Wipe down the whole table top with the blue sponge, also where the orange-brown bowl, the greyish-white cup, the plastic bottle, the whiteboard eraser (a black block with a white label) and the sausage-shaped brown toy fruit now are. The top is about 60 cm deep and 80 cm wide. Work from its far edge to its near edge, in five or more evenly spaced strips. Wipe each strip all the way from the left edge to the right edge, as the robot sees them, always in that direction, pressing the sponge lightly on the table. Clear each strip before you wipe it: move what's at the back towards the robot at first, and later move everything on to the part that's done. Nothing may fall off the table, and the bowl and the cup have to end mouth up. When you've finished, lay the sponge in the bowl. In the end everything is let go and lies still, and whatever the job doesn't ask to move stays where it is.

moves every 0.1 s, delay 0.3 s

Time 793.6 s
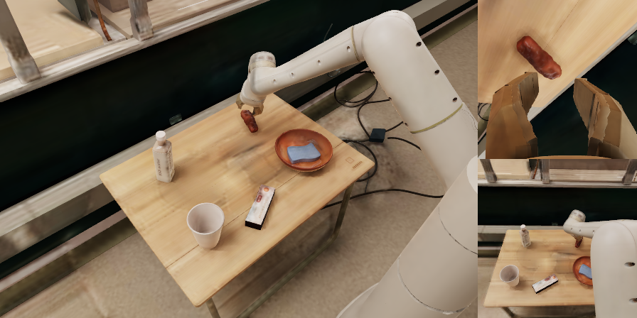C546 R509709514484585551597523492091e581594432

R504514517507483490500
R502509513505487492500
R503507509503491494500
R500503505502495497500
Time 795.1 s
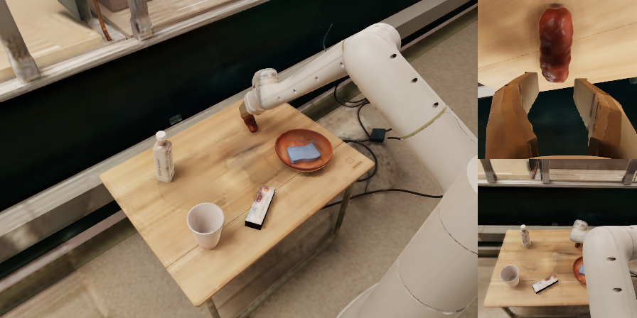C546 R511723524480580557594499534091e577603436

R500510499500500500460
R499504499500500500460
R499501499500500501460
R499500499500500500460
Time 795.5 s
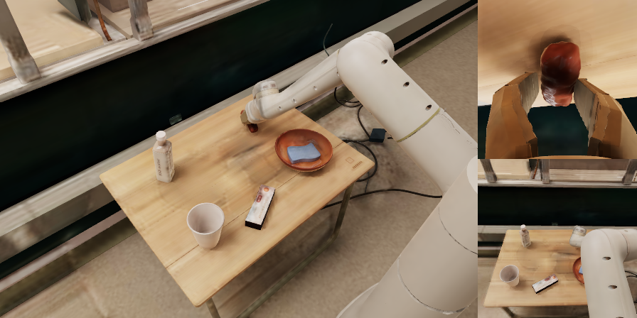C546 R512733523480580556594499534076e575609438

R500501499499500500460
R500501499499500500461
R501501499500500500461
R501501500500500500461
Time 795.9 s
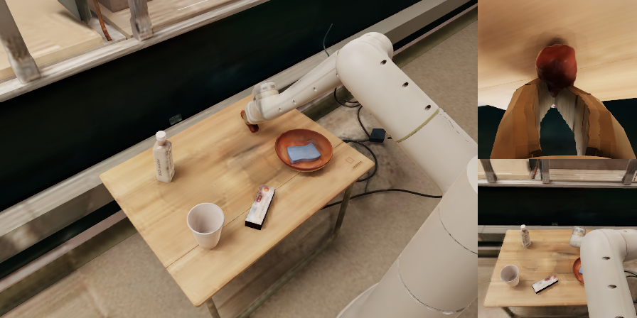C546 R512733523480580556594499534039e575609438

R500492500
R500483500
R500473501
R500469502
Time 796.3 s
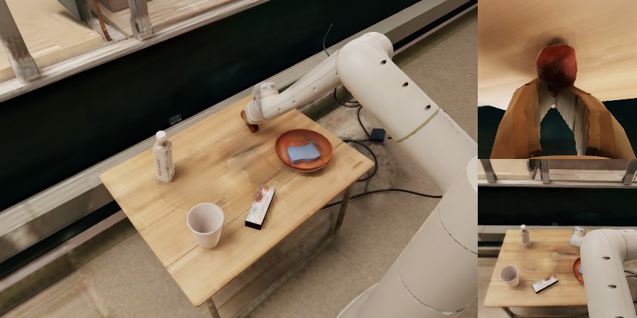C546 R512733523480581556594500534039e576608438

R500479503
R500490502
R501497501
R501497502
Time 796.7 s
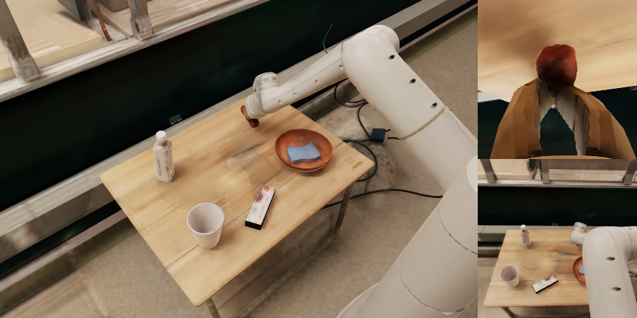C546 R512725523480581556594500534039e577604437

R501497502
R501497502
R501497501
hold
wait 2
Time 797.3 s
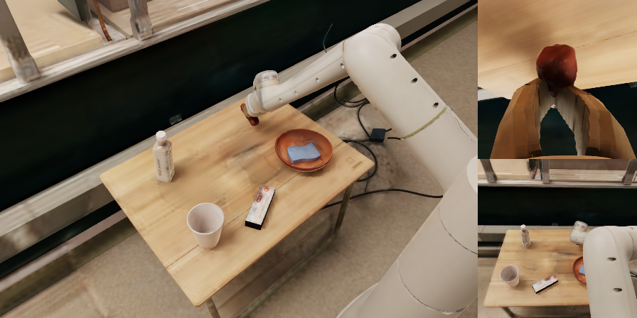C546 R512723523480580556594500534039e577603436

hold
R499501488500506500490
R499501476500512500490
R490501458500517500490
R489500448500522500490
R485500441499523500490
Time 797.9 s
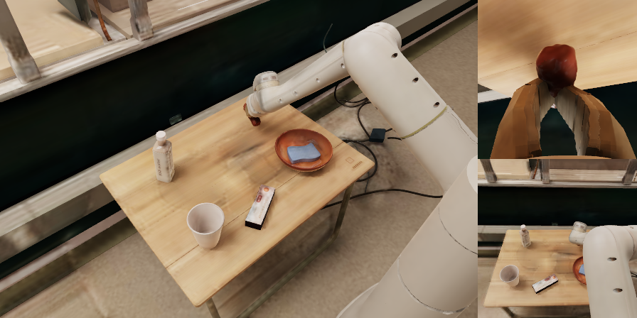C546 R514723521485580558596499527039e576601435

R487500439499525501490
R487502438500523501490
R487504438500520500490
R489507449499519500490
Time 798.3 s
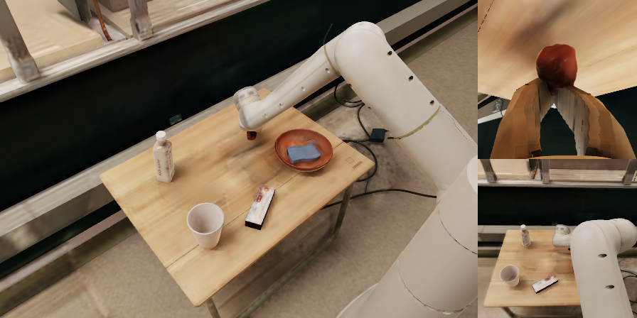C546 R513724501506580559599499490039e567599430

R490510460499519500490
R494516476500512500490
R494521486499504499490
R498519494
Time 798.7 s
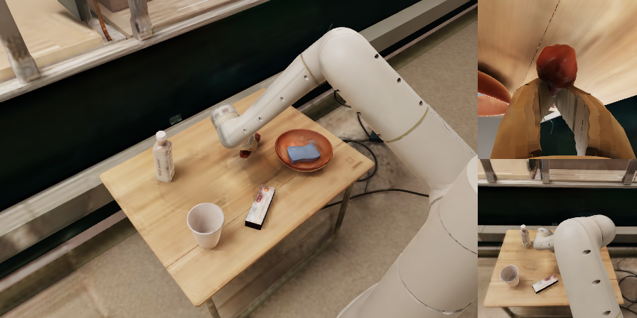C546 R510725479525580554590500457039e556599426

R499517497
R499510499500500500535
R498504499500500500535
R498502499500500500528
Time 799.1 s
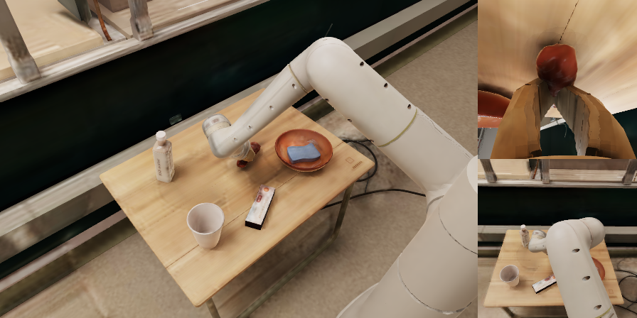C546 R509731474530580551587499450039e550604425

R499502499500500500509
R499502499
R499502499
R499502499
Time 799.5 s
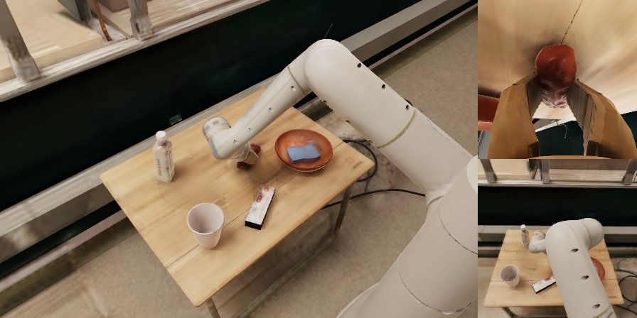C546 R509733474530580551587499450073e549605425

hold
hold
hold
hold
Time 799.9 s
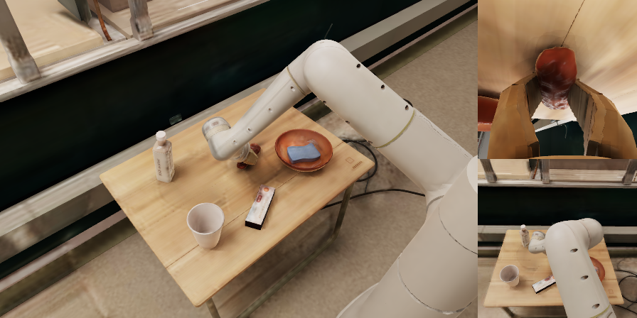C546 R509733474530580551587499450073e549605425

hold
R500488500
R500475500
R499457500500497501506
R500448500499495501506
R500438501498490501500
R499434501498485501500
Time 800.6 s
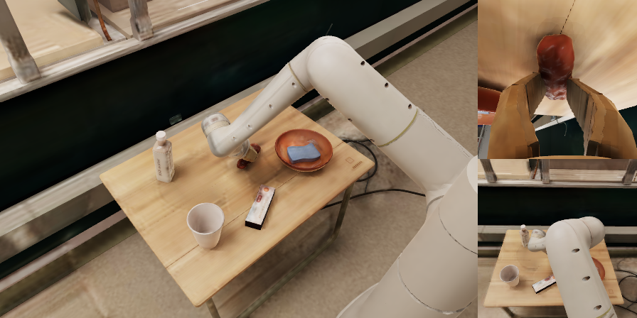C546 R508725474529580552588499452076e553599424

R490434499497481501500
R481437495496477501500
R466449490497477501500
R456458487497478501500
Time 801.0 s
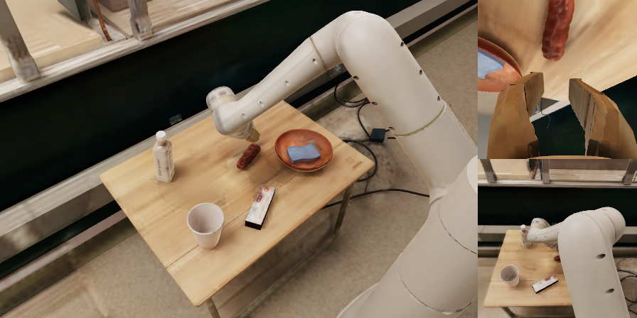C546 R507700474518582554596497473078e565585420

R445472481496480501500
R441480481497482501500
R438488479497482501500
R439493480497482500500
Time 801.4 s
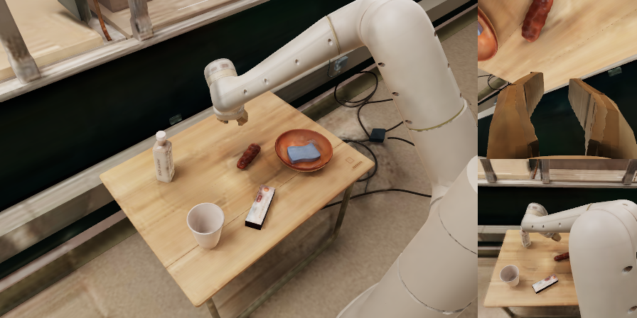C546 R490683469500585552600497506078e569578416

R440495480497482500500
R440496480496482500500
R444498481496482500500
R448500483497483500500
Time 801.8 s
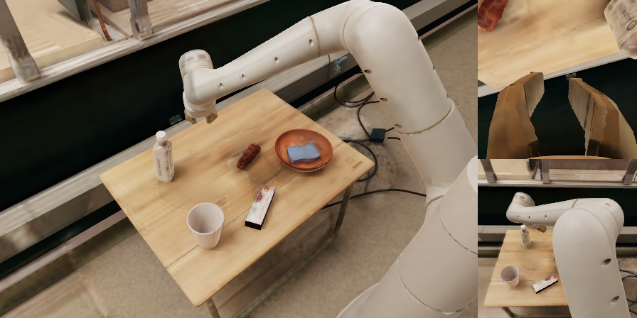C546 R464678461486587547594498533078e560581414

R461502487498488499500
R470502489498491500500
R485502494499495500500
R496502498
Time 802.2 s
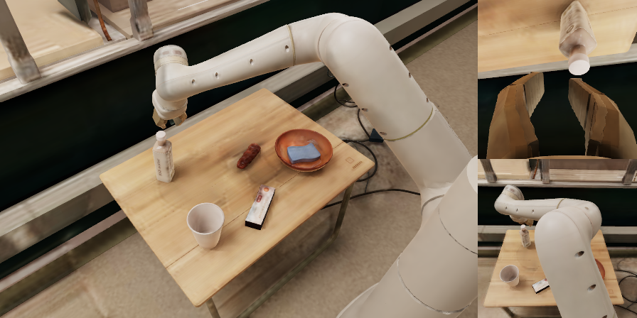C546 R445677456476589539585499553078e551586413

hold
hold
hold
R501511500
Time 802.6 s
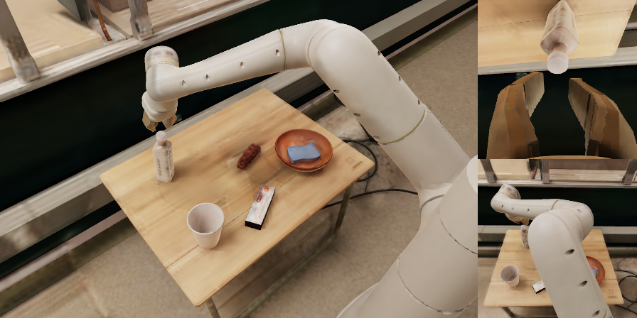C546 R440677454474589537582500558078e547589412

R500522500
R502527501500499499500
R502526501
R502521501
R502518500
R502510500500500500460
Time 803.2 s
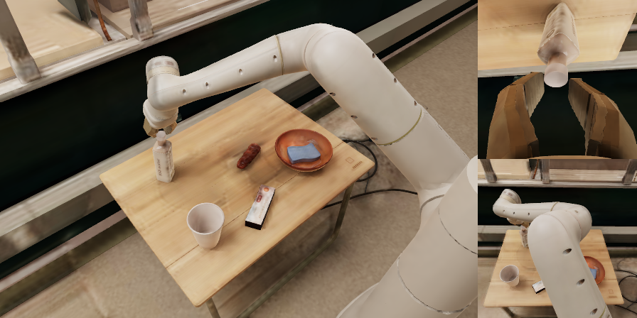C546 R439685454474589537581500558078e545591413

R502504500500500500460
R502500500499500500460
R501500500499500500460
R501500500500500500464
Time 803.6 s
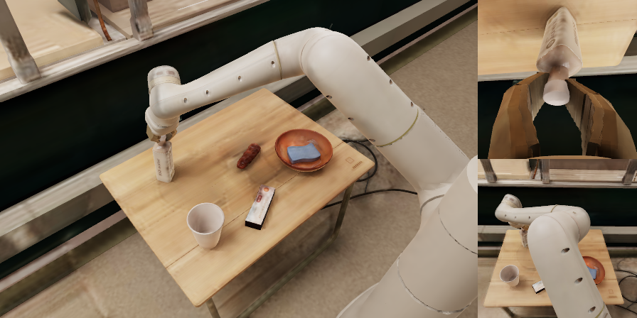C546 R439690454474589537581500558054e544593414

R501500500500500500464
R501500500500500500464
R500491500
R500483500
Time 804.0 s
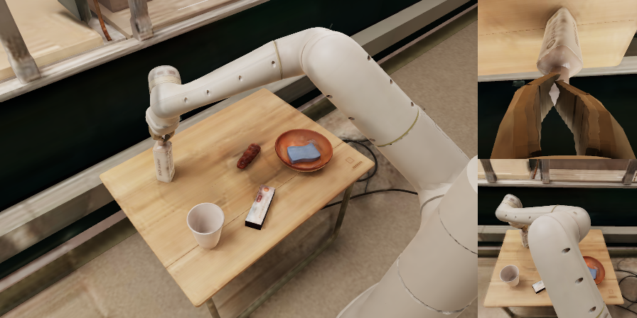C546 R440690454474589536581500558036e544593414

R499473500
R498470500
R497480500
R498491500
R499498500
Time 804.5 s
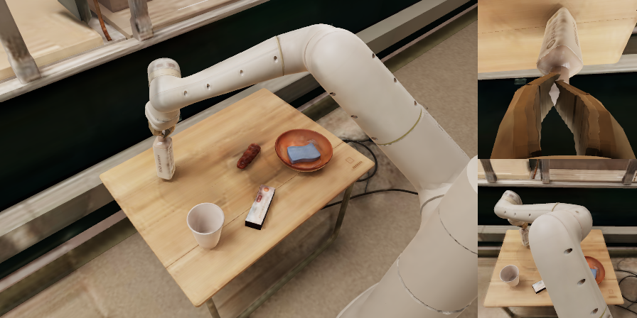C546 R440684454474590536581500558036e546591413

R499498500
R499498500
R499498500
R499498500
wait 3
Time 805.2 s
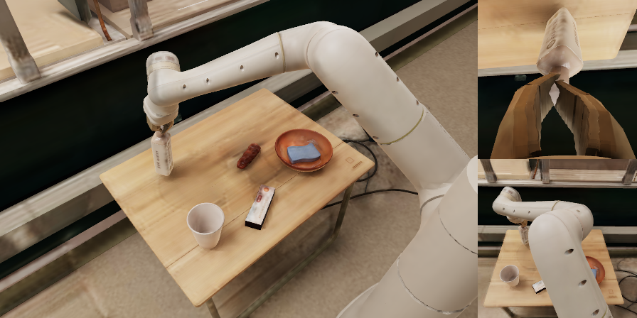C546 R440681454474589536581500558036e546590413

hold
R512496498500502500490
R525493496500505500490
R541488495500508500490
R551485493500510500490
R556481493501511500490
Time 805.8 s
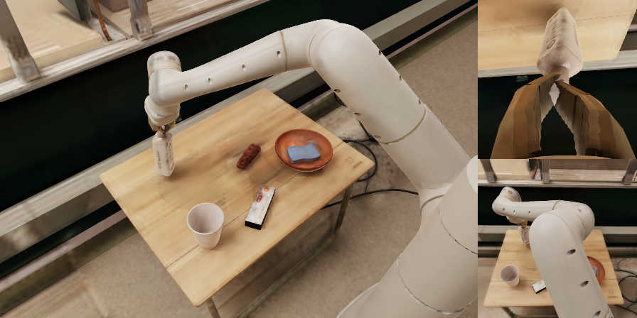C546 R444680452475590537583500555036e551586412

R558480493501511500490
R559481493500511500490
R559481492500511500490
R559481492501511501490
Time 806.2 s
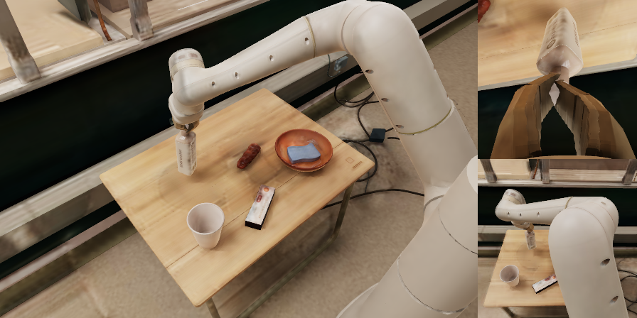C546 R463675449481590540590500543036e563577412

R559481492501512501490
R560483492500512500490
R560485491500511500490
R561490492501511500490
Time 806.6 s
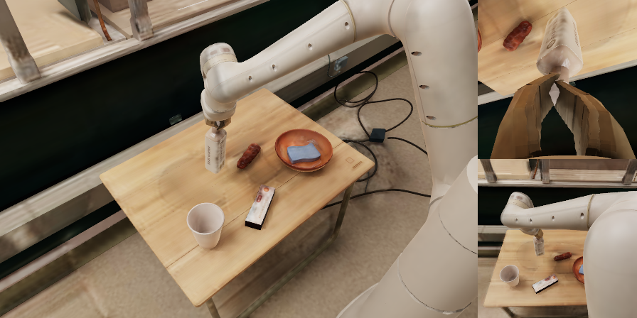C546 R490667445489590543597500525036e583565408

R562494492501512500490
R561503492500513500490
R560510492500513500490
R557521492501513500490
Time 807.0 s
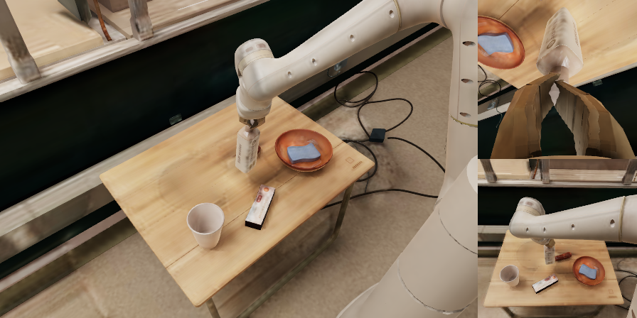C546 R515664440497590544600500508036e600558402

R554527492501514500490
R549534493500511499490
R544539493500509499490
R530537496500506499490
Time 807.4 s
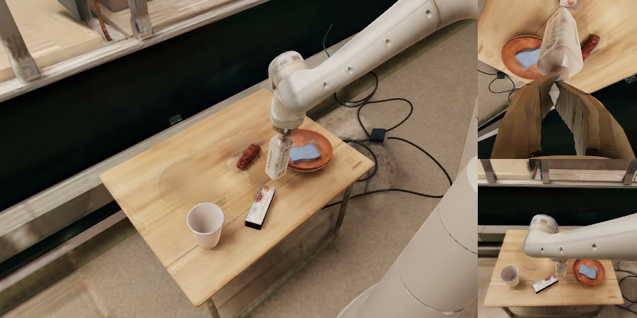C546 R535670437504589544600500490036e610555397

R517534497499504499490
R508527498
R504521499
R501511499500500500530
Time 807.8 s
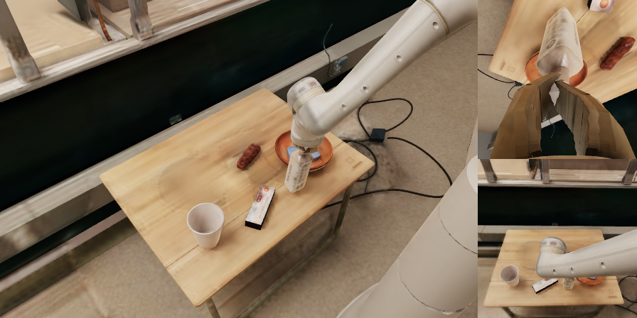C546 R550685435510589544597501477036e611556398

R501505498500499500530
R501502499500499500525
R501502499500500499506
hold
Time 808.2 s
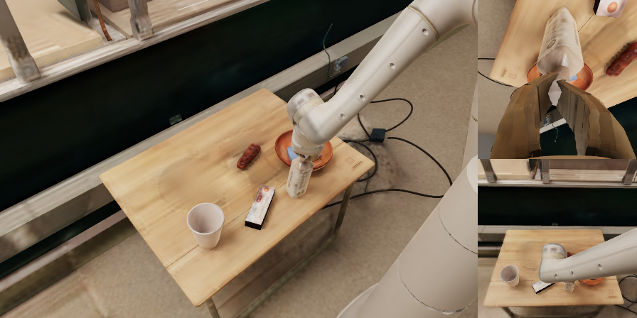C546 R551690434510590543597500477059e608558401

hold
hold
hold
hold
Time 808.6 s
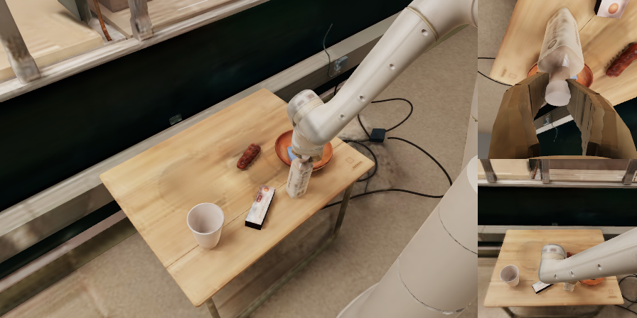C546 R551690434511589544597500477065e609558400

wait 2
R500487500
R500474500
R499466505501501501525
R501467508501502501525
R504481516502510499512
R506494522504517498500
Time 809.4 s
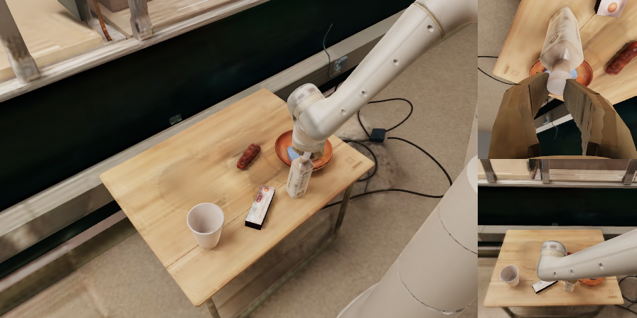C546 R551685434511590543597498477071e610557399

R508513532504522496500
R511524543505525494500
R513535547505526494500
R513539547505525494500
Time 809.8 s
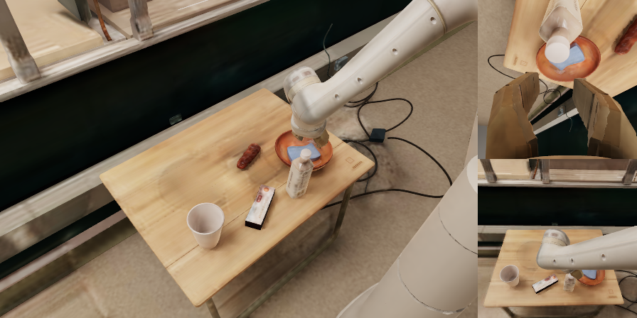C546 R553679444524587544590498456089e608559402

R513542542504526493500
R512544538505528493500
R510546532505527494500
R509546527504525494500
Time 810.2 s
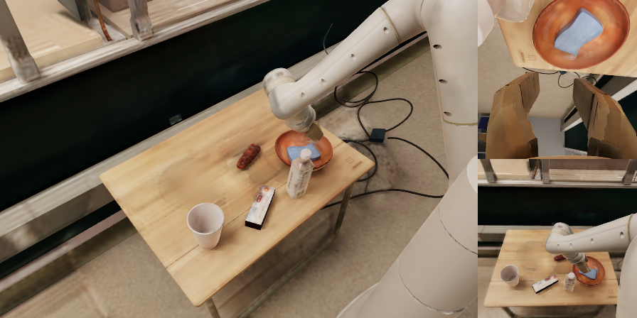C546 R558691461544581539569497428089e593569414

R508537520503519495500e459537516
R506530514502514496500e466528508
R501514508502507497500
R501505503
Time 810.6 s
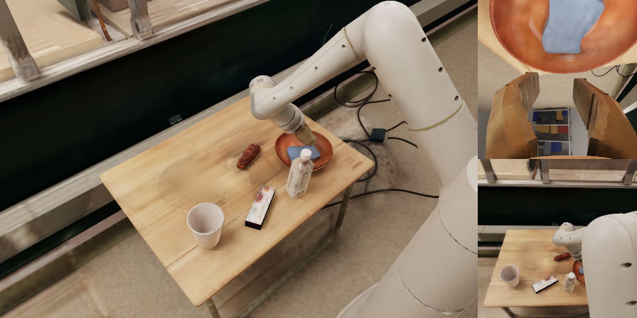C546 R562710474563574522534499406089e575587426

hold
hold
hold
hold
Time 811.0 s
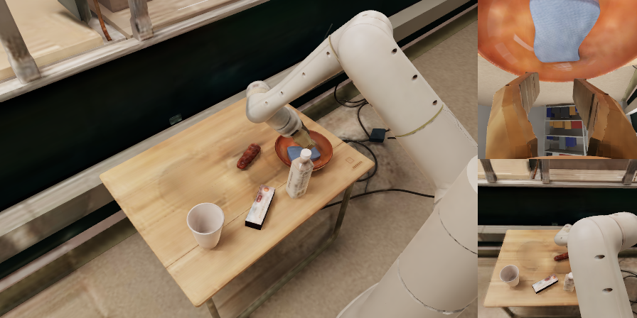C546 R562714476566572519528499404089e568593428

hold
R500514500
R500528500
R501535499
R500535500
R500528500
R501521499
R500511500500499500460
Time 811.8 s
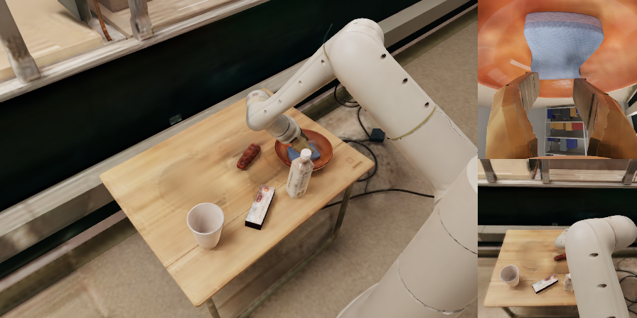C546 R562724476566573519528500404089e565598430

R500504500500499500460
R499501500500500500460
R500501500500500500460
R500501500500500500460
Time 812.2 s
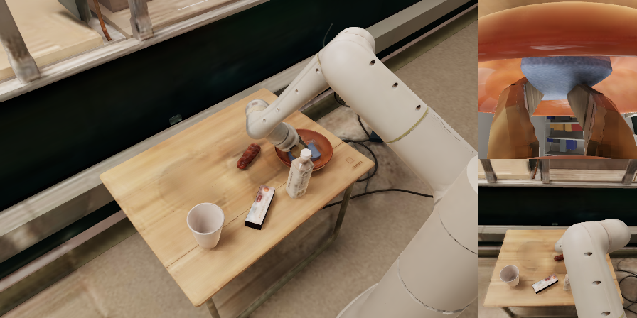C546 R562731476566572519528499404073e563603431

R500501500500500500460e496498497
R500501500500500500460e496498497
R500492500
R500484500
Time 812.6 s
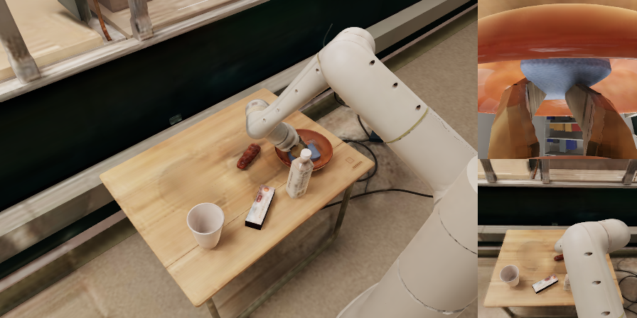C546 R562731476566572519528500404070e563603431

R499473500
R500467500
R500468501
R500470501
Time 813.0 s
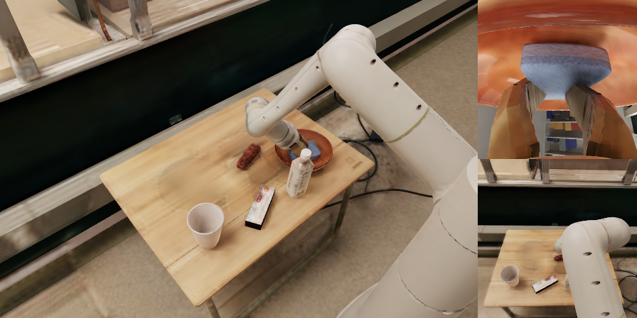C546 R562727476567572519529499404069e563600430

R500483500
R500494500e499493495
Re497496496
R499498501
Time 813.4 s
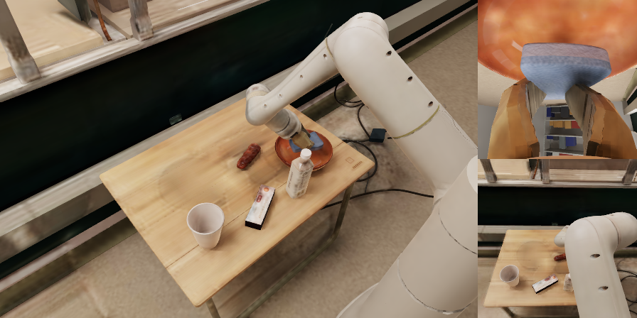C546 R562715477566572519529499404069e566593428

hold
hold
hold
hold
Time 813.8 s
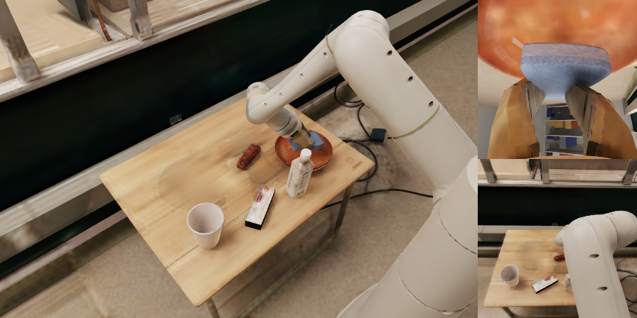C546 R562715476566572519528499404069e566592427

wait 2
R487500498500495500490
R474500496500490500490
R454501492500483501490
R442501491500478500490
R433501488500476500490
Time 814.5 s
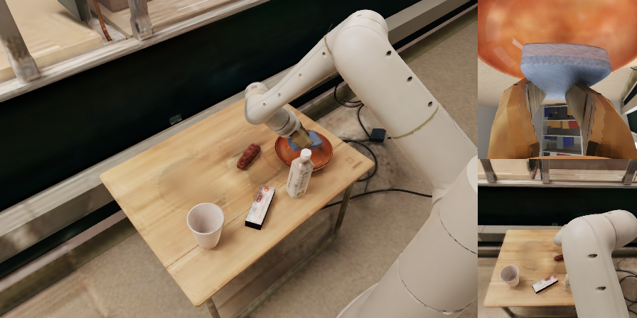C546 R559714476566572522533500405069e564592425

R430501487499475500490
R430501487499475500490
R429501488500475501490e469501479
R429502487500475501490e470502479
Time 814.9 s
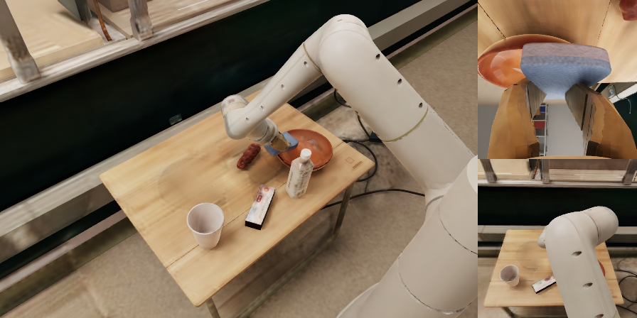C546 R536715473556572541560499420069e554592420

R430501488501475500490
R431502488500475500490
R431504487500475500490
R431504487500476500490
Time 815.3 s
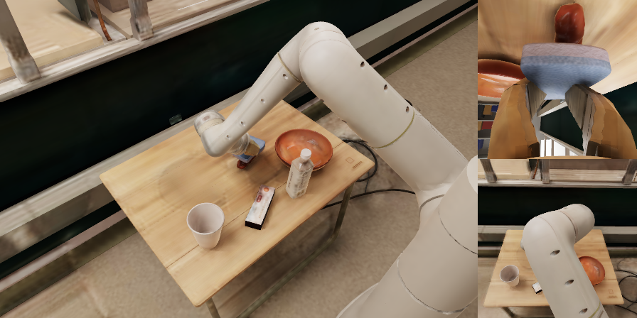C546 R504715468534572560588499452069e541592411

R431504487500476500490
R433504488500476501490
R434504488500476500490
R434504489500477500490
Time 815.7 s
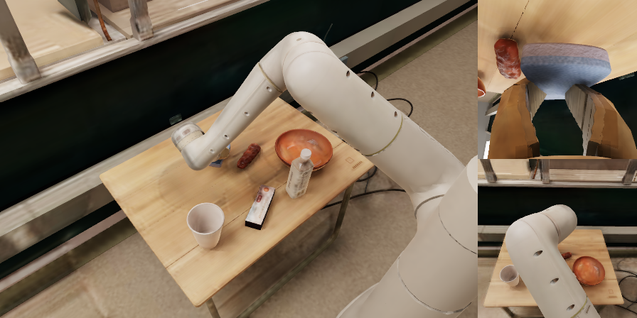C546 R479715464513573568598499483069e533595406

R433504489500477500490
R434505489501478500490
R434507489501479501490
R434510489500477500490
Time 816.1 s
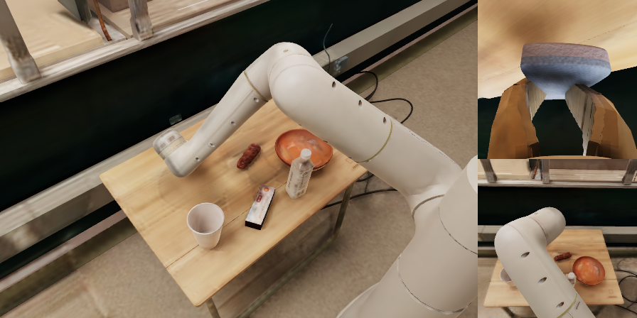C546 R447716459484573566597499524069e526600402

R436512490500476500490
R437515490500476500490
R438519490500475500490
R442523491500477500490
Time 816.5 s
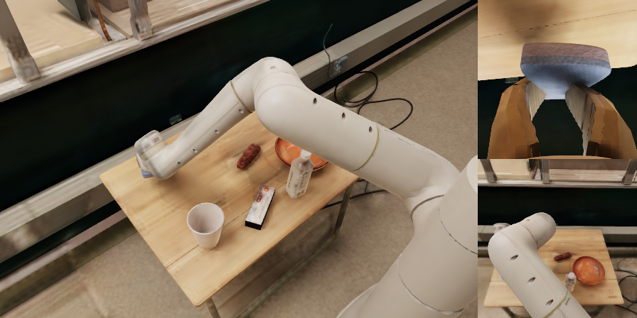C546 R422718455464573559585500552069e519608399

R446527493500480500490
R463531495500486500490
R480535498500491499490
R493530500500496499490
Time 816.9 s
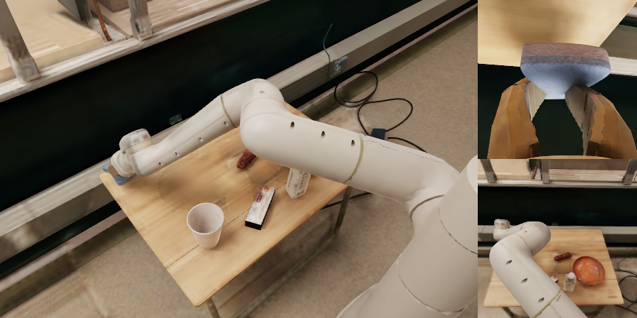C546 R395723450445572542560500580069e513624399

R500523501
R501512501
R501507500
R502506500
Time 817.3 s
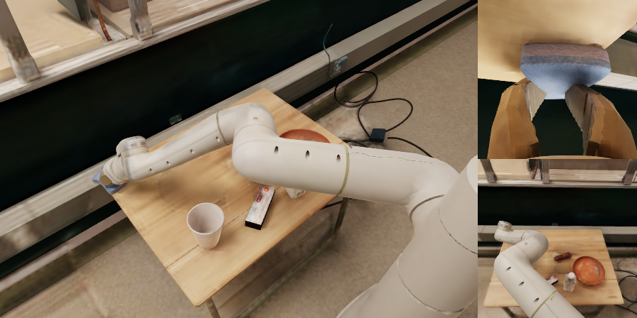C546 R387734449441572535550500586069e510640399

R502506500
R502506500
R502506499
R502506499
R502505500
